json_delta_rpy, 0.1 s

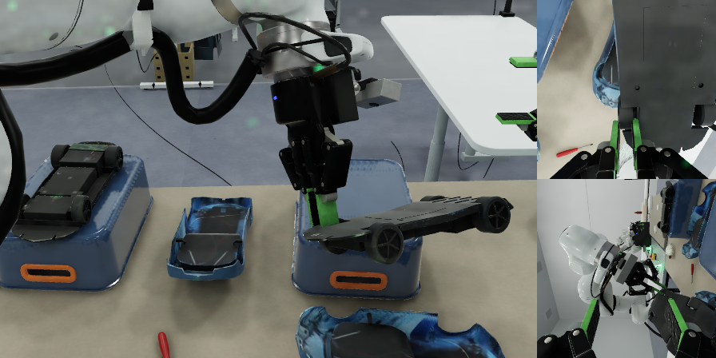R 569 -314 304, 2 100 0, 0 0 -100, 76. L 437 -53 204, -47 -15 -87, -78 -39 48, 17. Camera -85 34 571, 86 -3 -52, -4 -100 0

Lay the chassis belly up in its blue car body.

{"right": {"grip": 0.84}, "left": {"position": {"x": -1.4, "y": -2.3, "z": -5.9}, "rotation": {"roll": 1.1, "pitch": -2.7, "yaw": -3.2}, "grip": 0.00}}
